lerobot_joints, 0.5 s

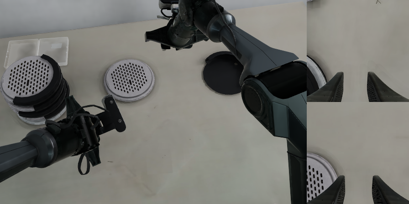R joints 15 132 -110 1 51 17, 534 -164 101, 39 12 -91, -2 -99 -14, 34. L joints -39 111 -60 42 35 -4, 336 91 58, 48 11 -87, -84 -24 -49, 30. Camera 7 -28 709, 50 -8 -86, -16 -99 0
{"right_j1.pos": 15.1, "right_j2.pos": 131.6, "right_j3.pos": -110.5, "right_j4.pos": 0.8, "right_j5.pos": 51.4, "right_j6.pos": 16.6, "right_grip.pos": 34, "left_j1.pos": -38.9, "left_j2.pos": 111.5, "left_j3.pos": -60.1, "left_j4.pos": 41.8, "left_j5.pos": 34.8, "left_j6.pos": -4.2, "left_grip.pos": 30}

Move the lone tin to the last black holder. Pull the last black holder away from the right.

{"right_j1.pos": 6.4, "right_j2.pos": 130.3, "right_j3.pos": -106.9, "right_j4.pos": 4.5, "right_j5.pos": 52.4, "right_j6.pos": 0.2, "right_grip.pos": 35, "left_j1.pos": -41.1, "left_j2.pos": 118.1, "left_j3.pos": -67.2, "left_j4.pos": 51.2, "left_j5.pos": 34.0, "left_j6.pos": -7.6, "left_grip.pos": 29}
